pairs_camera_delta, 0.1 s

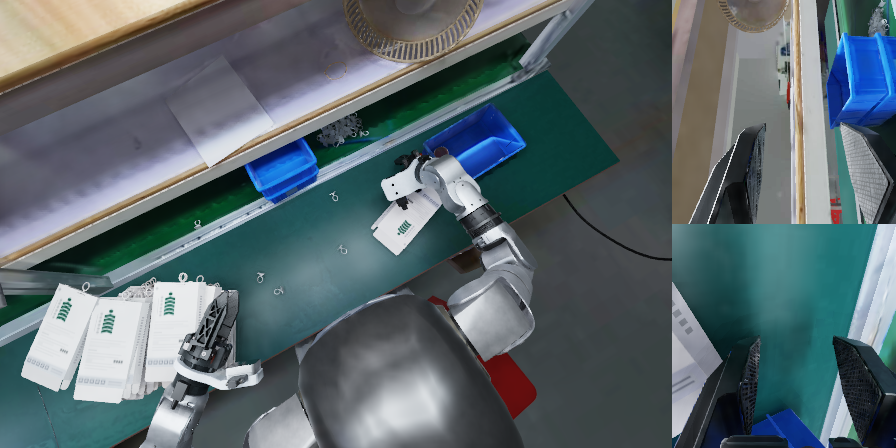R 155 -128 743, -27 -21 94, -46 -83 -32, 39. L -156 113 469, 35 -91 21, -1 23 97, 41. Camera 717, 0 -22 -97

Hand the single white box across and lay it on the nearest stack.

R: position x=+10 y=+15 z=-4 rotation rx=-0.6 ry=+0.2 rz=-0.5 grip=+1 | L: position x=+0 y=+0 z=+0 rotation rx=+0.1 ry=+0.0 rz=+0.0 grip=-1
